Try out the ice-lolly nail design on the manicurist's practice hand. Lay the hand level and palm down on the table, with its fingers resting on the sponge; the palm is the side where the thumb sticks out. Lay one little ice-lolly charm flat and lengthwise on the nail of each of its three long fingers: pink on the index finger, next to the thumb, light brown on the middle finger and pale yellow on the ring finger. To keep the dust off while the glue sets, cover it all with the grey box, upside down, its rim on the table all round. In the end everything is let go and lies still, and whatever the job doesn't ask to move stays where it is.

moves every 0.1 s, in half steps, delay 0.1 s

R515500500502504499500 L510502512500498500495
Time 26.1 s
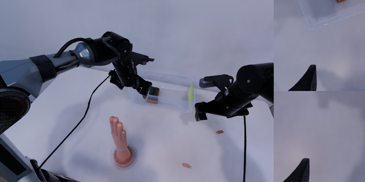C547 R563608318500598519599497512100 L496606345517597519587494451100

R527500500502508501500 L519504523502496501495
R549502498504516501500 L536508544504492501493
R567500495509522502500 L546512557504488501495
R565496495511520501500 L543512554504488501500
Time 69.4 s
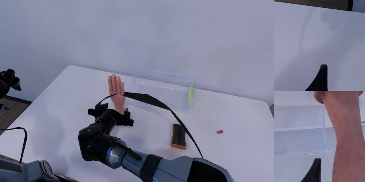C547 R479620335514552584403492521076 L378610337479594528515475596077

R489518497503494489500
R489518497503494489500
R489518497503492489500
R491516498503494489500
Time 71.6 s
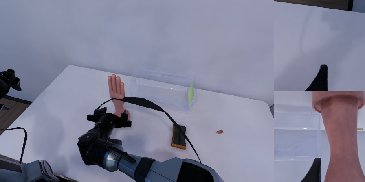C547 R478626337512550586401499515076 L378610337479594528515475596077

R508516535500494500500
R507514531
R502514529500494500500
R500508523
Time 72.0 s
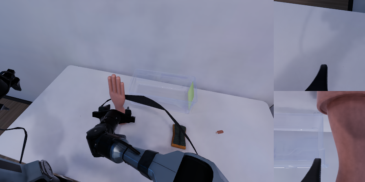C547 R480629342511550586401500513076 L378610337479594528515475596077

R500504521
R500502521
R499502523
R499500523
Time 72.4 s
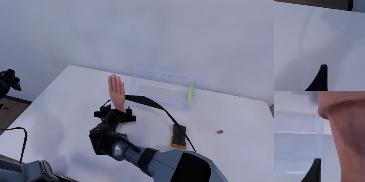C547 R480631344511550586401501512076 L378610337479594528515475596077

R498498521
R498498521
R496496516503498503494
R495494512503498503494
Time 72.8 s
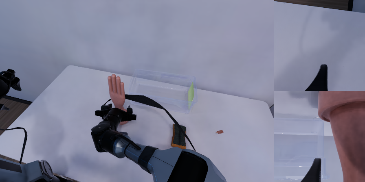C547 R481632346511550586401501512074 L378610337479594528515475596077

R495492510501498504488
R496492507501498504488
R496494507501498504488
R498494507501500504488
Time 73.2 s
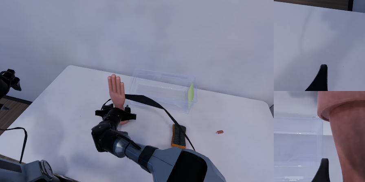C547 R480632347510550586401501511057 L378610337479594528515475596077

R498494507501500502488
R499494504501500502488
R499496502501500502488
R501500502500500500488
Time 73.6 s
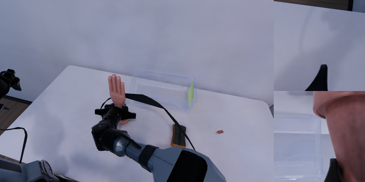C547 R480631347509549586401500511043 L378610337479594528515475596077

R502500501500500500488
R502500499500500500494
R500500500500500500494
R500500500500500500494
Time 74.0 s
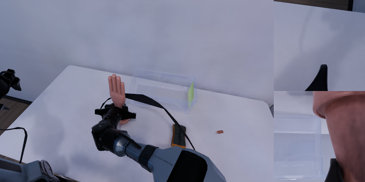C547 R480631347509549586401500511043 L378610337479594528515475596077

R502500499500500500504
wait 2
R500492500
R500486500
R504472499498500501500
R506456500497502503500
R516448499493506511500
R525440499489508518500
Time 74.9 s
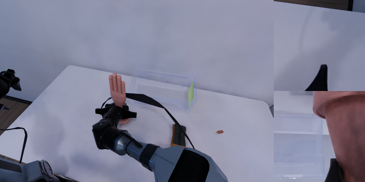C547 R481630347509551585401500511043 L378610337479594528515475596077

R536440496483512528500
R541448492479514533500
R542454488475516536500
R539458484476516538500
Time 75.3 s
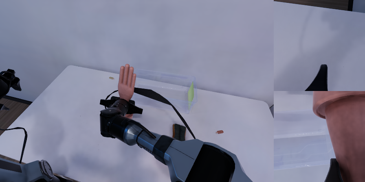C547 R489622347508562578404485522043 L378610337479594528515475596077

R532458480476514540500
R527458478480514544500
R520472475479512542500
R515486473477512542500
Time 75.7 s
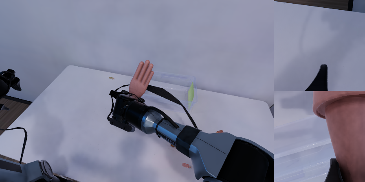C547 R496618344502573568411470535043 L378610337479594528515475596077

R507508469474512539500
R502526464470514538500
R496532464470514538500
R494532464471516538500
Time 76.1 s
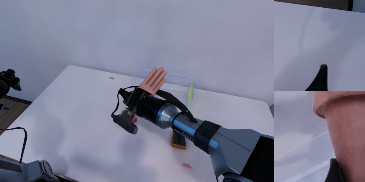C547 R499623339494583555422461550043 L378610337479594528515475596077

R492526467474518539500
R491520469476520540500
R490514474476522540500
R491510476478524540500
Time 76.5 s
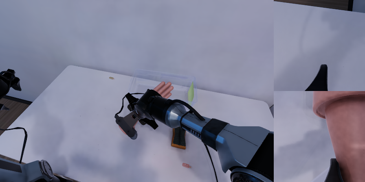C547 R500631334485589543437458565043 L378610337479594528515475596077

R490504480480526539500
R490502482481528541500
R492498488483528541500
R493496492484530538500
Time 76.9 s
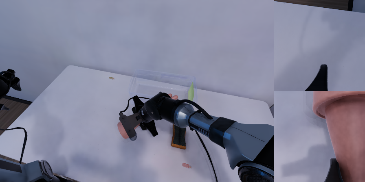C547 R502635330474591534457458580043 L378610337479594528515475596077

R496492495486532537500
R497490497488534537500
R501488502487536535500
R502488506489538534500
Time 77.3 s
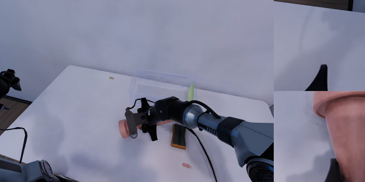C547 R503637328466589530480462590043 L378610337479594528515475596077

R507486508489538534500
R509486510491540532500
R512488513492540529500
R513490515493538527500
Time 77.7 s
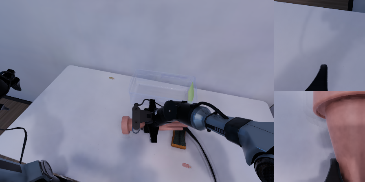C547 R506638328460586531505468595043 L378610337479594528515475596077

R510502514494532523500
R506510513497524518500
R501506510501516512500
R496512507502508508500
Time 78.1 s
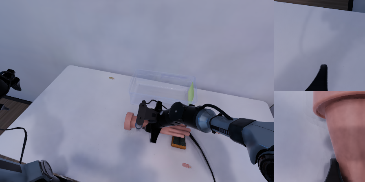C547 R508640329457583535522472594043 L378610337479594528515475596077

R495516506502504506500
R495516506
R497516505
R497510503
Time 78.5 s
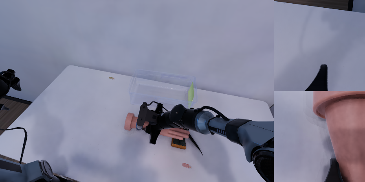C547 R509644330456583535523473593043 L378610337479594528515475596077

R497510503
R495510504
R495506504
R496506501
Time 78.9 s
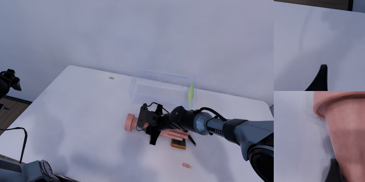C547 R509645330456582536524472593043 L378610337479594528515475596077

R496506501
R496506499
R496504499
R496504499
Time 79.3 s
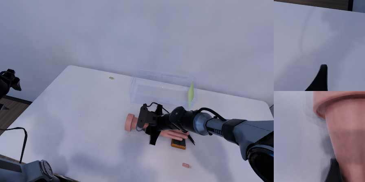C547 R509645330456582536524471593043 L378610337479594528515475596077

R496504499
R496504499
R496504499
R498504499
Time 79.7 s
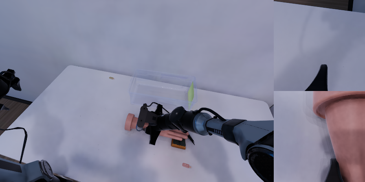C547 R508646331456582537524471593043 L378610337479594528515475596077

R498502499
hold
hold
hold
R499502498499502498528
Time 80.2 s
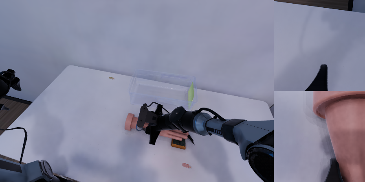C547 R508646331455581537524471593043 L378610337479594528515475596077

R499502498499502498528
R500500500500500500517
hold
hold
